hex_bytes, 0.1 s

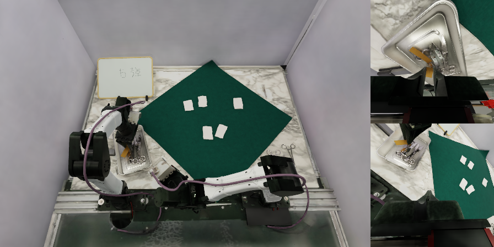R -58 828 251, -43 45 78, 73 -33 60, 0. L -270 909 399, 0 100 6, 98 2 -22, 22. Camera 950, 0 87 49, 100 0 0

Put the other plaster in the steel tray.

800800800800800800FFF802804801800800800DE9
